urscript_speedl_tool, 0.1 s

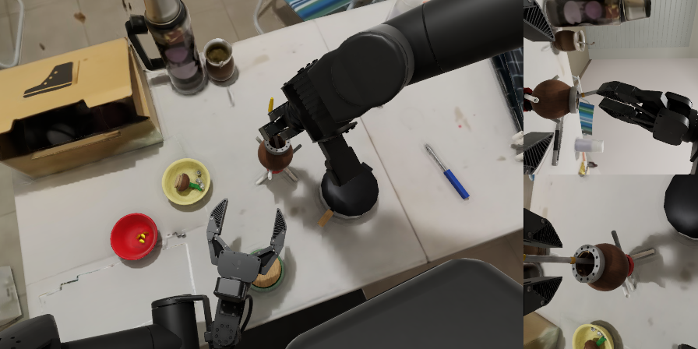R 25 637 308, -21 93 30, -83 -1 -56, 35. L -16 680 173, 19 0 98, 98 0 -19, 100. Camera 862, 0 95 31, 100 0 0

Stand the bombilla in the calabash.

speedl(in_tool([-0.012, -0.003, -0.024, -0.01, -0.04, 0.00]), a=5) # right
rq_move(170) # right
speedl(in_tool([0.000, 0.000, 0.000, 0.00, 0.00, 0.00]), a=5) # left
rq_move(20) # left
